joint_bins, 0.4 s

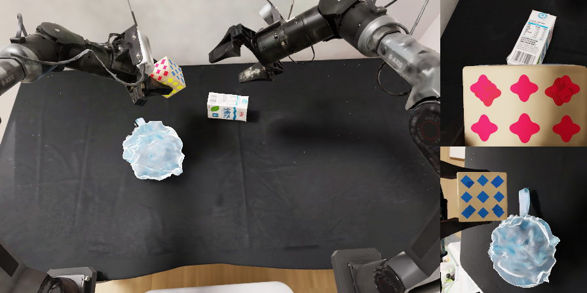R joints 14 114 -94 53 65 -12, 407 -38 234, 8 79 -61, 14 -61 -78, 98. L joints -6 114 -81 -58 57 103, 426 111 179, 20 -72 -66, -97 -24 -3, 56. Camera -6 3 684, 45 -2 -89, -5 -100 0

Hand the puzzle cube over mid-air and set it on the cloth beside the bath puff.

122 107 142 105 129 133 255 142 135 110 162 142 118 39
